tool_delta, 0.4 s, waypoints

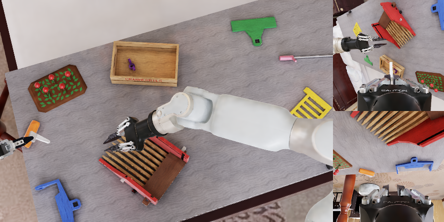R -162 1185 307, -78 61 -16, 20 -1 -98, 21. L -334 1048 290, 60 62 51, -71 70 -2, 7. Camera 1458, 0 95 33, 100 0 0

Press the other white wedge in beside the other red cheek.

R603528469496536494501 L524474499505521530493
